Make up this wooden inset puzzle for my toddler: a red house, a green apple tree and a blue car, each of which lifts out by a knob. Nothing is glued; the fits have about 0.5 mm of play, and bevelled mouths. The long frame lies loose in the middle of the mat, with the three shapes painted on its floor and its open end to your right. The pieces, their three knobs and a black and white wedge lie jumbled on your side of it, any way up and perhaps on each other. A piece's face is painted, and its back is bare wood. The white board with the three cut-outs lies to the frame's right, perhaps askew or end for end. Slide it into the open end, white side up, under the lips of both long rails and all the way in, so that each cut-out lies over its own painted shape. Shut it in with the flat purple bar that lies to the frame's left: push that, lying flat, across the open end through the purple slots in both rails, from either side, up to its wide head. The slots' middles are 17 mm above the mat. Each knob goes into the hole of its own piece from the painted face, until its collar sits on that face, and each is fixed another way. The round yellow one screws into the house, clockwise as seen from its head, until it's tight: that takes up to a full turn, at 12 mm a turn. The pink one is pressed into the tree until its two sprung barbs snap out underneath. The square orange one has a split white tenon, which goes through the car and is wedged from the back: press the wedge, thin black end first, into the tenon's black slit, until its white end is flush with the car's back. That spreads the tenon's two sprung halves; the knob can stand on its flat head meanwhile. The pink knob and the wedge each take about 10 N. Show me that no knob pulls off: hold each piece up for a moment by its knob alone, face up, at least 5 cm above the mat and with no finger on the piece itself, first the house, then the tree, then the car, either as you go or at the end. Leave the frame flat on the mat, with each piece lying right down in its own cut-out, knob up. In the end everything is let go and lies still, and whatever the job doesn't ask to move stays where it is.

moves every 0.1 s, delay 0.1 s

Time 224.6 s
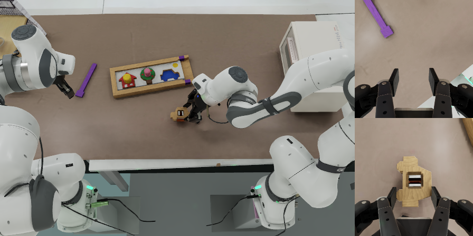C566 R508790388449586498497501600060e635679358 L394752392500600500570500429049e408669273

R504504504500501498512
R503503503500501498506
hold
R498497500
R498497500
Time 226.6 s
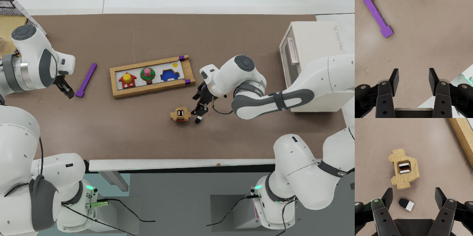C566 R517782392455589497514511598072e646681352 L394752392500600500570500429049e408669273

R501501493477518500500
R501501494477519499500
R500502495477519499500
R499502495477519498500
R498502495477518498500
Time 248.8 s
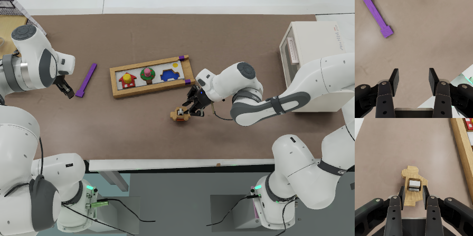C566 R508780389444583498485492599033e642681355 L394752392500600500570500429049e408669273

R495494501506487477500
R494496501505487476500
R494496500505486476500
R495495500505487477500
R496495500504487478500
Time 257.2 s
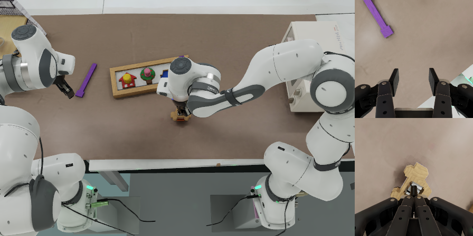C566 R504788389501600500447501585000e608671357 L394752392500600500570500429049e408669273

R500493499
R500486499
R501474500500502502500
R503466500499505504500
R506474499497510508500
R508485496495514512500
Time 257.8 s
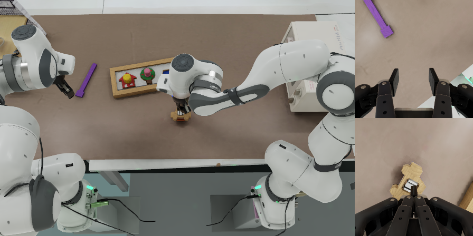C566 R503779391496600503450495586000e613671355 L394752392500600500570500429049e408669273

R508497493493516516500
R507503491492517519500
R506504491492517519500
R505504491492516519500
R505503492493514517500
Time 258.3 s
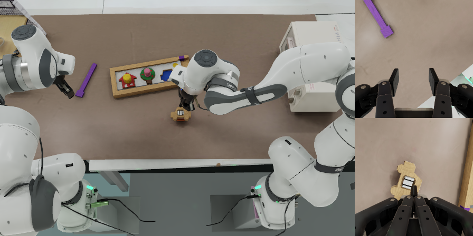C566 R505778392477597501470492595000e624672353 L394752392500600500570500429049e408669273

R505503492493513515500
R505503493493512513500
R504503493493510512500
R504504494494509510500
R505505495494508508500
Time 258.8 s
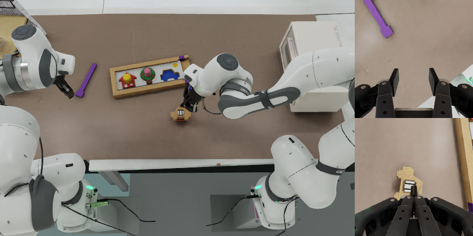C566 R505777391457590500489495599000e634675352 L394752392500600500570500429049e408669273

R505506497494506506500
R505507498495504504500
R504507498496503503500
R504507498496503503500
R504508498497502502500
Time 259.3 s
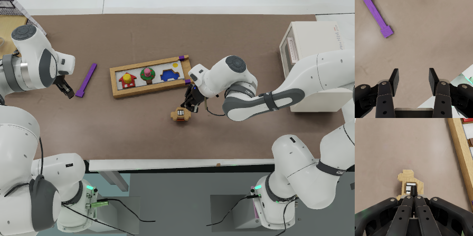C566 R506776390451587500495497600000e637676352 L394752392500600500570500429049e408669273

R505508498497501501500
R505508499
R505508499
R504506499
R502504499
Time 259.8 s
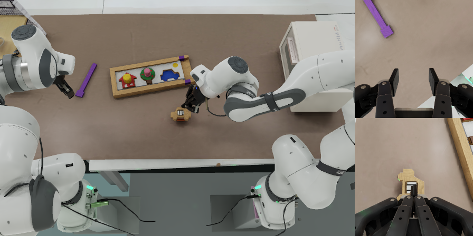C566 R507778390450587499497499600000e638677352 L394752392500600500570500429049e408669273

R500502499
hold
hold
hold
hold
hold
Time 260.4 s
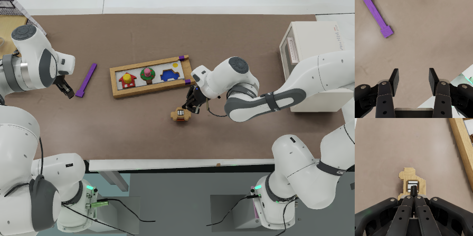C566 R507778390450586498496501600000e639678353 L394752392500600500570500429049e408669273

hold
R500500502500500500540
R500499502500500500540
R500499502500500500540
R500499502500500500540
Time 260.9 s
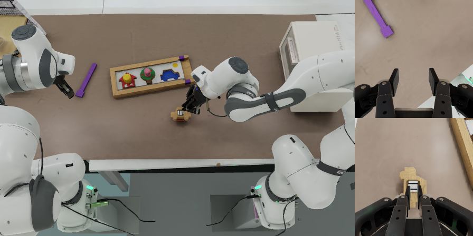C566 R507779390450586498496500600020e639678353 L394752392500600500570500429049e408669273

R500499501500500500540
R500499501500500500533
R500499500500500499521
R500500500500500499508
hold
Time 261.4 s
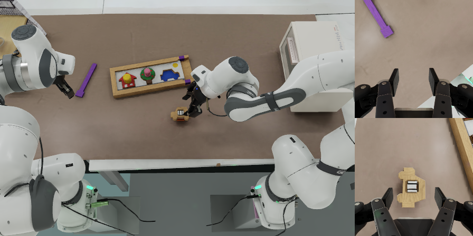C566 R507778390450586498496500600072e639678353 L394752392500600500570500429049e408669273

hold
hold
hold
hold
hold
hold
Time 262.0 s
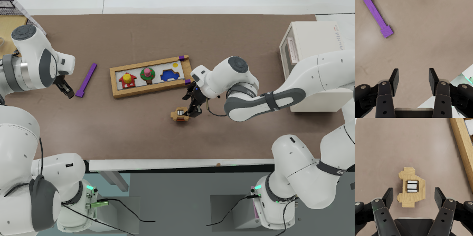C566 R507779390450587498495500600071e638678353 L394752392500600500570500429049e408669273

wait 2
R498504500
R496509500
R494516500500501500500
R492522502
R493519504
R494518507503503500500
R494515509504503499500
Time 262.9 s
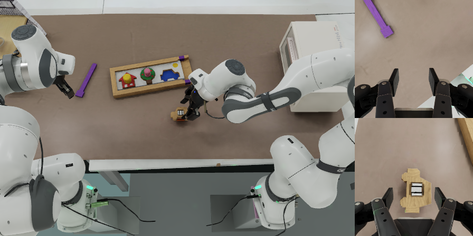C566 R505783388450586494494503600071e635678357 L394752392500600500570500429049e408669273

R496514509504503499500
R496513509503503499500
R496512509503503499500
R495511509503503500500
R496509509503503500500
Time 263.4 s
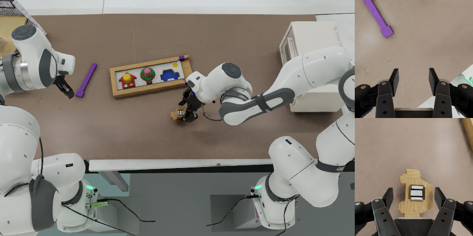C566 R503787388450587495494503600071e630677358 L394752392500600500570500429049e408669273

R497508509503503500500
R497507509503503500500
R498505509503503500500
R499503509503503500500
R500501509503504500500
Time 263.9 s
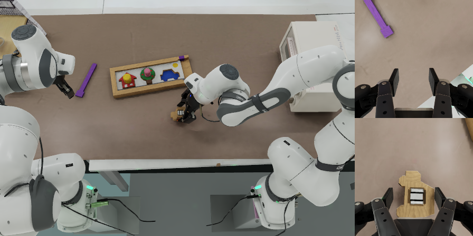C566 R502790388450587494494503600071e627677360 L394752392500600500570500429049e408669273

R501501509503504500500
R501501509503504500500
R501501509503503500500
R501502507503503500500
R501502504
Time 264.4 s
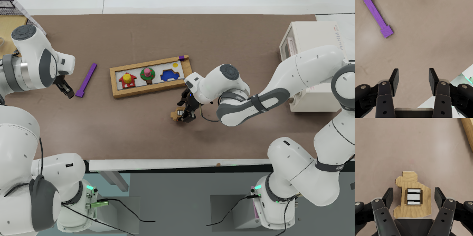C566 R501790390450586497496501600071e626676359 L394752392500600500570500429049e408669273

R501501501
R501501499
R501501498
R501500497
R500500497
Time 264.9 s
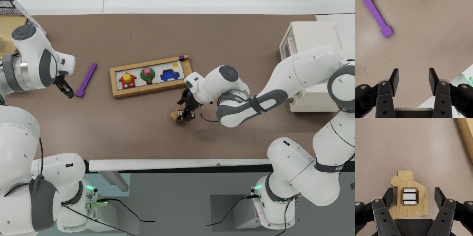C566 R502790391451587499498499600071e623674358 L394752392500600500570500429049e408669273

R500500498
hold
hold
hold
R500499499499499501460 L507500500500501497509
R500499499499499501460 L514501501500501495509
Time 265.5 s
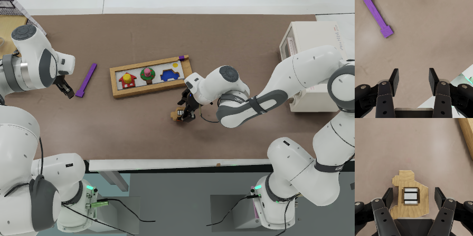C566 R502790390451587499497499600069e623674358 L394752392500600500570500429050e408669273

R500499499499499501460 L528502502500501489509
R500498499499500501460 L540503503500502483500
R500499499499500501460 L549504504500503479500
R500499499499500500460 L552506504500503477500
R500499499499499500460 L543508504499504480500
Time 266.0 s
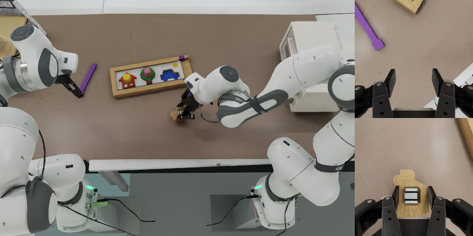C566 R502790390450587499497500600050e624675358 L407751393516599502570490429058e405669273

R500493499 L543511505499504480500
R500487500 L545512507500504479500
R501485500 L540512507500504481500
R500475501499502500490 L541513508501504480500
R499467502498504500490 L544512508501504479500
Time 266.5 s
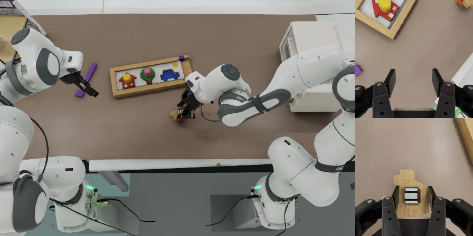C566 R502787390449586498497500600050e627676358 L421751394536593501565476427058e400667274

R499468502497505500490 L539512507501503482500
R498476502494509502490 L541512507501503481500
R497485503490513503490 L544512508501503480500
R496493501489513503490 L538512507501502482500
R494495500488515503490 L539513507501502481500
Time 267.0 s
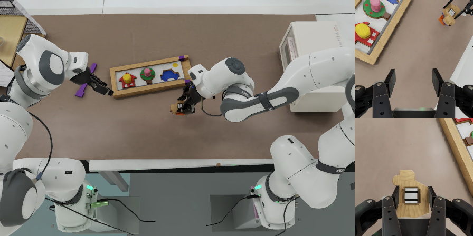C566 R502778392446584500506504600050e634676355 L436752395557582502556463425058e395665278

R493496501487517504490 L542513508502502480500
R493496502489515504490 L536513507502502483500
R494497503487516505490 L537514507501502483500
R494497504485518506490 L540513508501501481500
R493497504483520507490 L542513509502501480500
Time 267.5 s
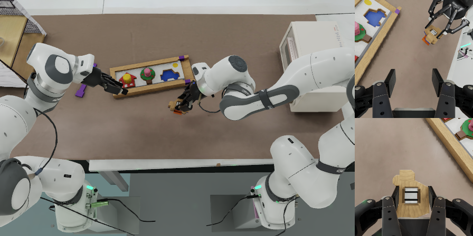C566 R501776394442581499524519595050e635677355 L452753397574567501544453424058e391663285

R492496503482521507490 L541516509502501481500
R491496502481521508490 L539520508501500485500
R491496501481521508490 L537522508501500488500
R490497501480520508490 L533524508501500493500
R490497501479520508490 L530524508501499496500
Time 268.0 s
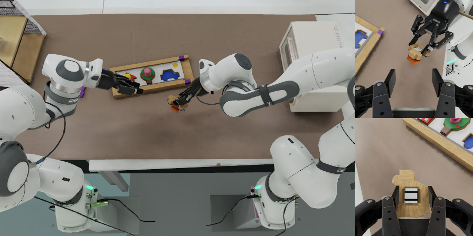C566 R500774397434575498546542578050e636679357 L468755398588548501531445422058e391660296

R489497501479519508490 L526522509
R488496501479519508490 L523521509
R488496501479519508490 L518518508
R488496502478519508490 L513517508
R488496502478518508490 L508514508
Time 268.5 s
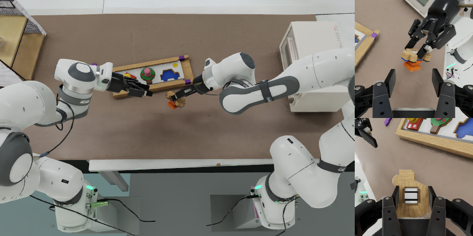C566 R498772399428569497557561555050e639682359 L475758398588547501530444423058e392659302

R488496503478518508490 L505513508
R488495503477517508490 L503512508
R488495504477517508490 L503512508
R488494505477517508490 L503512508
R488494506477517508490 L503512508
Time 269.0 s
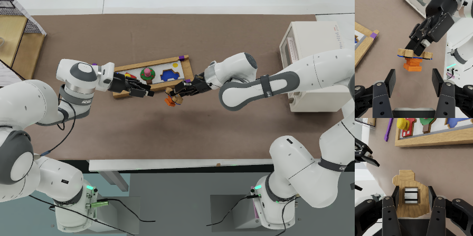C566 R497770401421561496559578520050e642687362 L476759399588547501531445423058e393659304

R488494506477516508490 L503511506
R488495507478515508490 L502508504
R488495507479513507490 L501503503
R488495507480512507490
R488495507482511506490 L499497500
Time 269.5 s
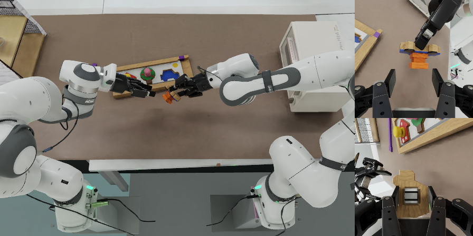C566 R495768403416554495554584489050e645693366 L477762400588548502531445422059e394659307

R488496507483510505490 L499497499
R489497506486508504490 L499498499
R489498505489507503490 L499498498
R490499505491506502490 L499498498
R490499504492505502490 L499498498
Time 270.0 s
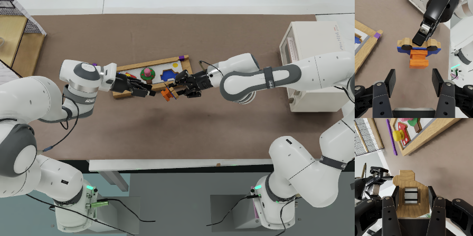C566 R494767404413549495548583471050e647697368 L477762401588547502531445422058e394659308

R491500504492505502490 L499498498
R491500505492505502490 L499498498
R491500504494504501490 L499498498
R491500504495503501490 L499498498
R491501503497503500490 L499498498
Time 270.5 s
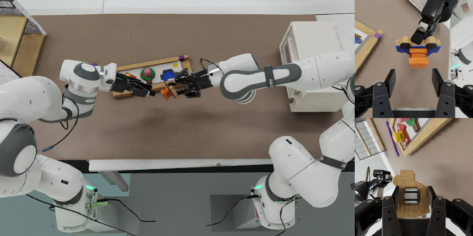C566 R494766404412547495546582465050e647698368 L477762401588547502531445422058e393659308

R492501503497502500490 L499498498
R492502503498502500490 L499498498
R492502503 L499499498
R493502503 L499500498
R495502502 L499501498
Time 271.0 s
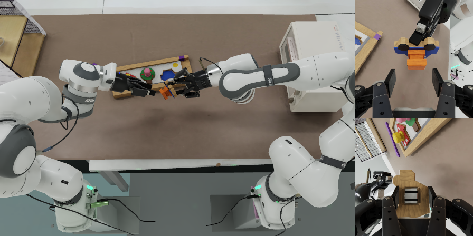C566 R492766405411546495545581462050e647699369 L477761401588547502531446422058e393659307

R499502502 L499501498
R502502502 L499501498
R503501501
R503501500
R503501500
